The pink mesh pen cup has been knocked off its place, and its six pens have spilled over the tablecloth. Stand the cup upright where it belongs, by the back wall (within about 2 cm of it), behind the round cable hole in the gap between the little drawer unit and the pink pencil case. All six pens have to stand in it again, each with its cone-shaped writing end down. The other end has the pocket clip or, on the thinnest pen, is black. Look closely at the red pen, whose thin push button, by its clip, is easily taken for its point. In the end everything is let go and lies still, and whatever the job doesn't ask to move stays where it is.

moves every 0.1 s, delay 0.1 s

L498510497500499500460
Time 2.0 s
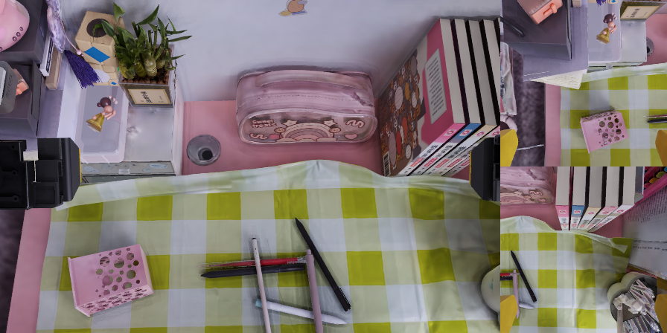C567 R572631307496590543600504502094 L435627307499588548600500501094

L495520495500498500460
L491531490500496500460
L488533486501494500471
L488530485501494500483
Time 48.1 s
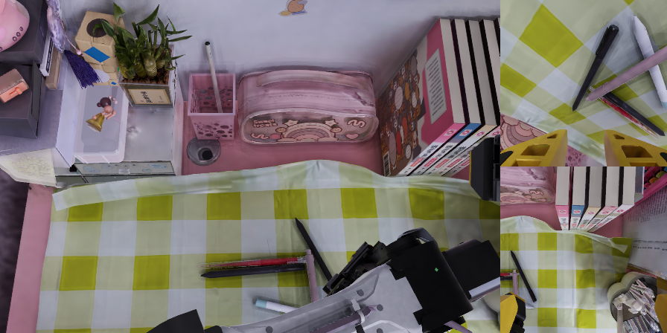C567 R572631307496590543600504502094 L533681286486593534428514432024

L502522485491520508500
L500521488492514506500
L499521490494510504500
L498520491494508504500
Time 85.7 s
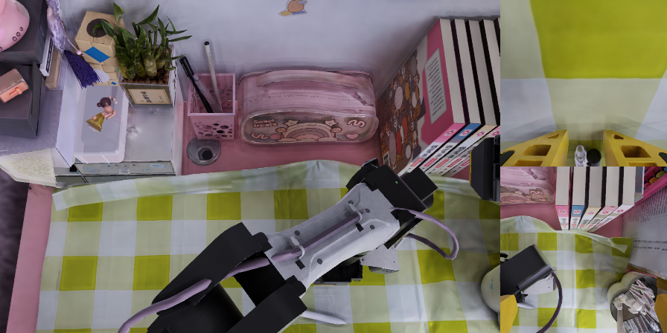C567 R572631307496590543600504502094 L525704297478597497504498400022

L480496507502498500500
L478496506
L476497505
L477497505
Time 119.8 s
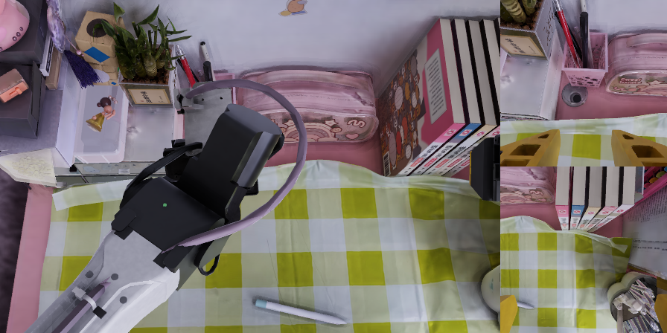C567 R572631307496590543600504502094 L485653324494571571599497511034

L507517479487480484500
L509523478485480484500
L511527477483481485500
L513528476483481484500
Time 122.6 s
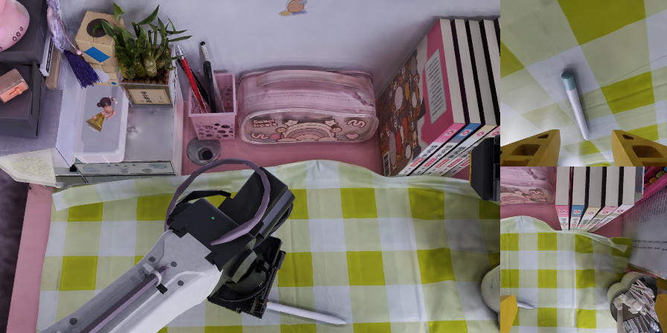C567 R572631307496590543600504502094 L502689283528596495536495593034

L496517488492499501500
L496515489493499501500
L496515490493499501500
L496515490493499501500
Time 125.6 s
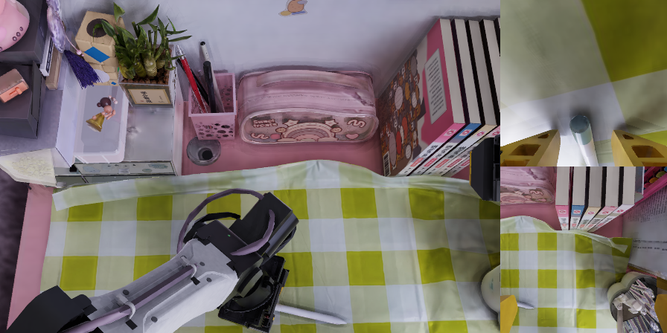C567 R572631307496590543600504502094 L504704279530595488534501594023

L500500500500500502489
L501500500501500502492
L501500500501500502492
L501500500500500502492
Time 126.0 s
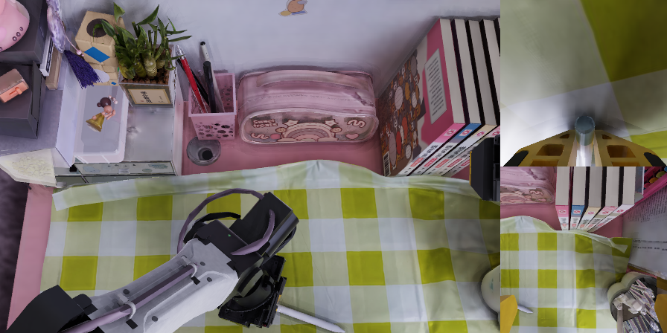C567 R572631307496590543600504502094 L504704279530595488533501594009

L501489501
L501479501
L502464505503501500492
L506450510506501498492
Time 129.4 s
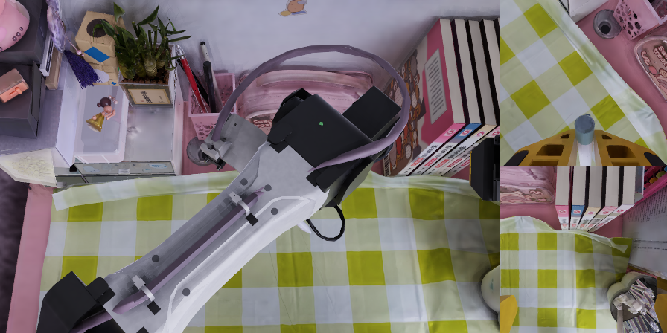C567 R572631307496590543600504502094 L499658312468589533557490582009

L483490536511503521492
L480488540511503523492
L483492534509502519492
L484491536511502520492
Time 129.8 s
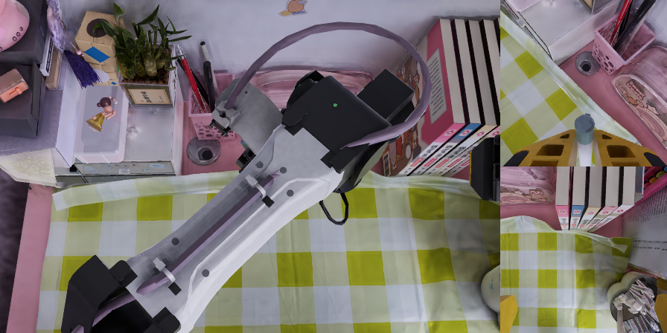C567 R572631307496590543600504502094 L496653322456578545562490578009

L487488540513503521492
L489493534510502517492
L486492535510503520492
L485489539512503522492
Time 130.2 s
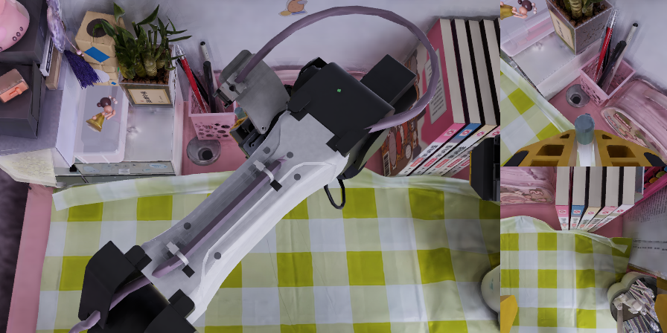C567 R572631307496590543600504502094 L494648330448566554567491574009

L481489542512504526492
L476492540510504530492
L472490539509503531492
L470485538508502530492
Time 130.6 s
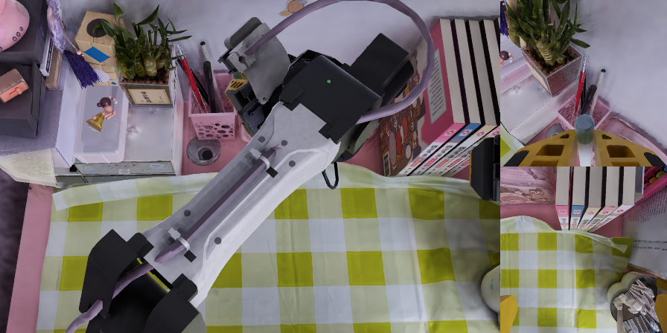C567 R572631307496590543600504502094 L492644343443547567572489569009

L473499529503501526492
L475515517496500523492
L481522508493499518492
L487531503493499513492
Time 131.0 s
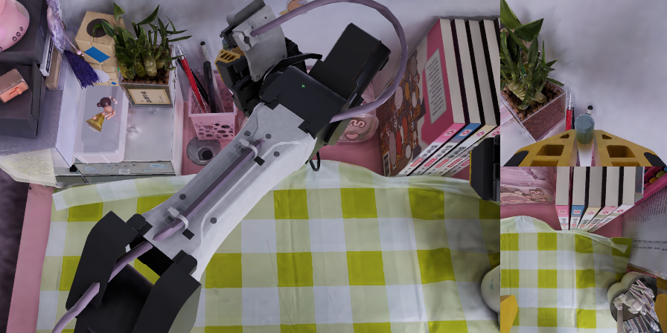C567 R572631307496590543600504502094 L489645354438531572575497566009

L491540501495498509492
L491544500495498508492
L492550500496498506492
L493556499496498506492
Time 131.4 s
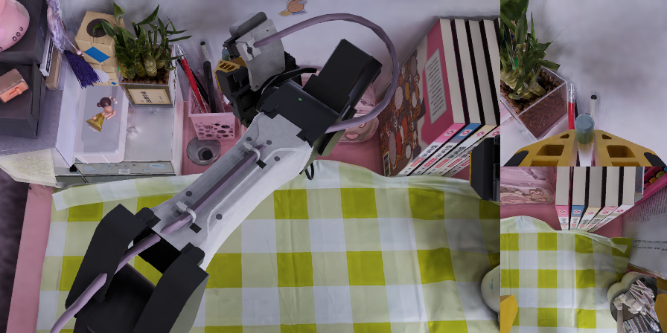C567 R572631307496590543600504502094 L488652354438530572576501565009

L490560501493498504492
L488560503490499502492
L488546510489498497492
L487533517487497494492
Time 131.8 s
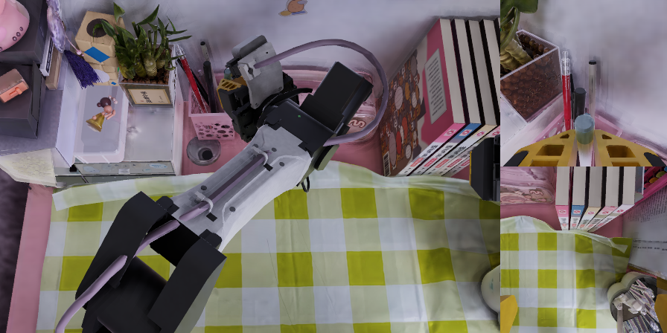C567 R572631307496590543600504502094 L488664354438534571577505564009

L488528518488497492492
L491526517492497490492
L494520508495498494492
L497515501498499498492
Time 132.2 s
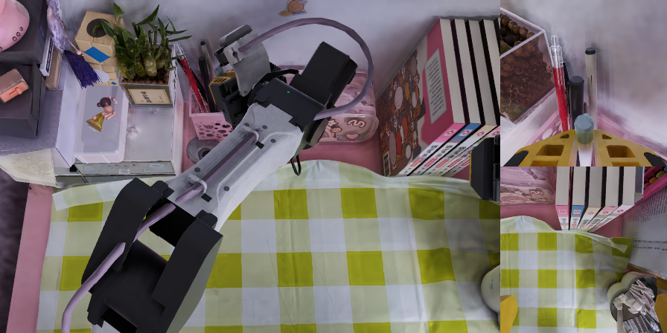C567 R572631307496590543600504502094 L485669358440546566577508564009

L497513500499498500514
L496512500499498501512
L496511500500498501509
L496511500
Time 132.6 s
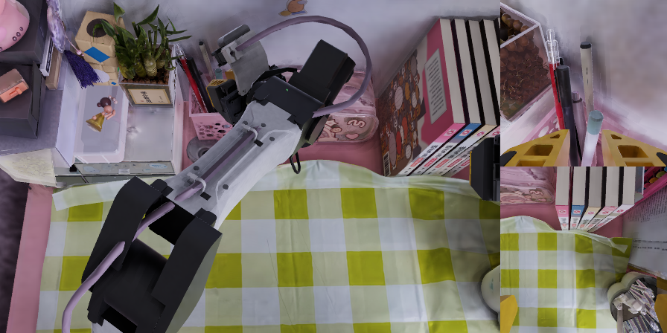C567 R572631307496590543600504502094 L485669359441547566577507564020

L495512500
L495511500
L496496499502498499500
L495481498505499497500
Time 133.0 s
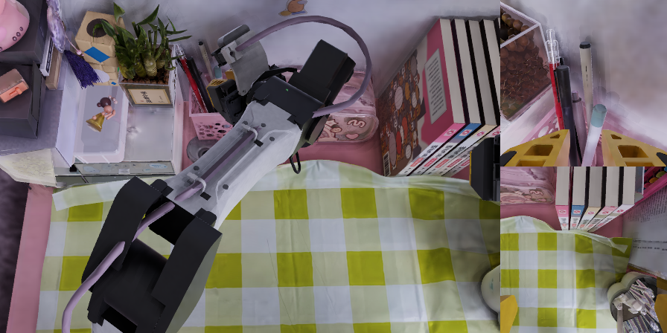C567 R572631307496590543600504502094 L485669359441547566577506564020

L501466495507499498500
L507451490508500498500
L516458483504500498540
L526468479501500497540
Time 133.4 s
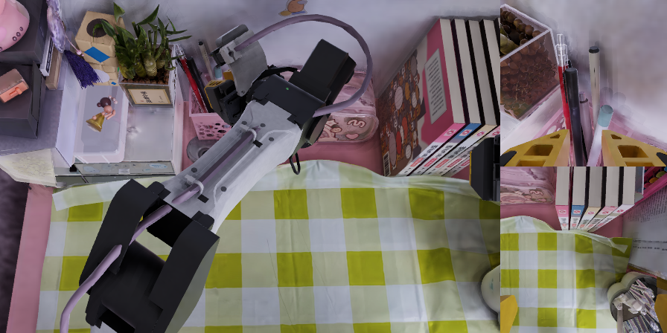C567 R572631307496590543600504502094 L485667357440547565576508565031

L530481479500500495540
L523491488502499495535
L521491481499498495522
L523485469496497497506
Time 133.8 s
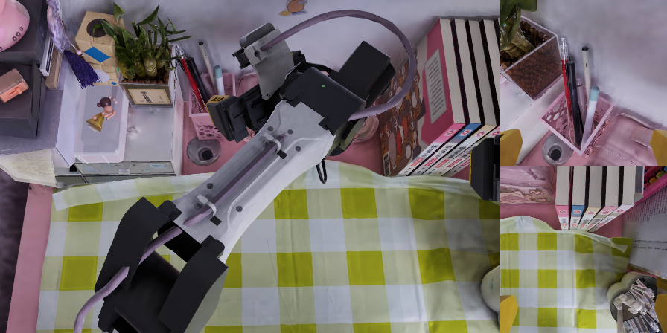C567 R572631307496590543600504502094 L493659349441549564577509563090

L522485478500497495500
L518491492505498492500
L507501500503498495500
L500504501
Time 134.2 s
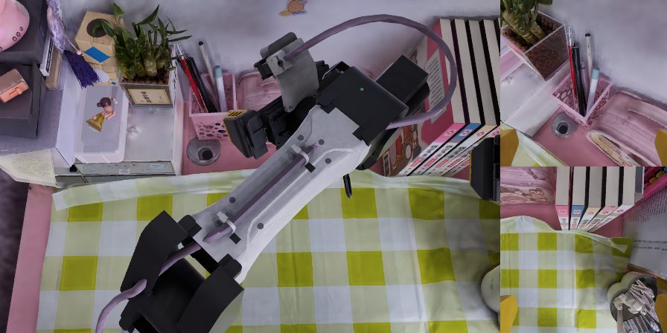C567 R572631307496590543600504502094 L500654342442552563577508564093

L499504502
L499503502
L499502501
hold
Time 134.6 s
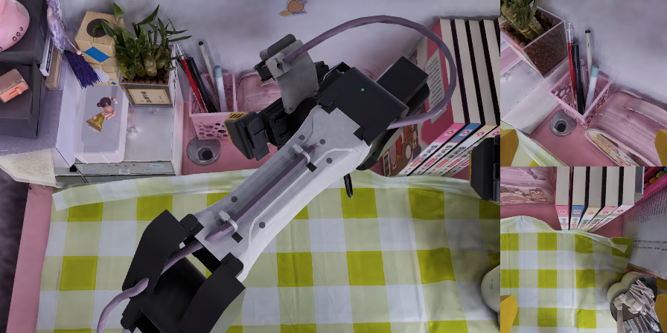C567 R572631307496590543600504502094 L500655342442553562576507564093

hold
L498499501
hold
hold
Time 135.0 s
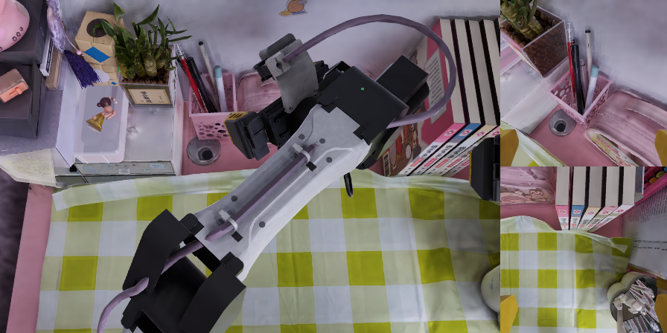C567 R572631307496590543600504502094 L500655342442553562576507565093

hold
hold
hold
hold
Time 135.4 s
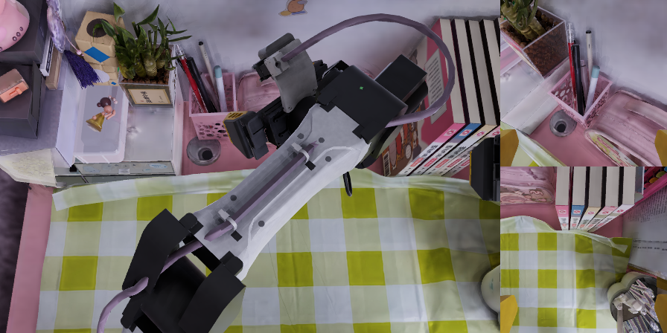C567 R572631307496590543600504502094 L499655342442553562576507565093

hold
hold
hold
hold
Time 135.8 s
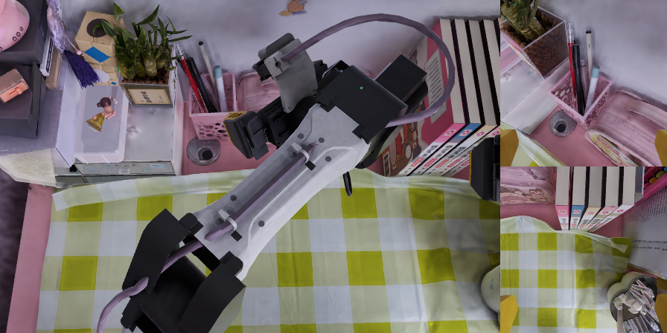C567 R572631307496590543600504502094 L499655342442553562576507565093

hold
hold
hold
hold
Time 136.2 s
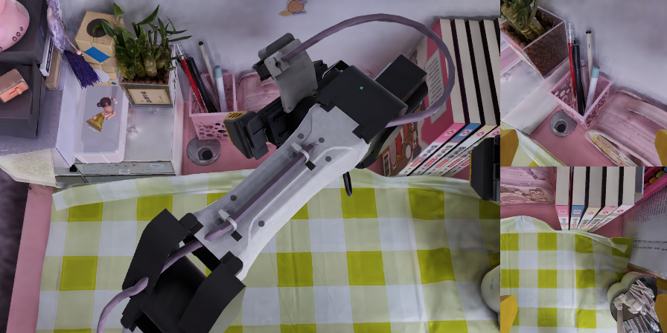C567 R572631307496590543600504502094 L499655342442553562576507565093

done
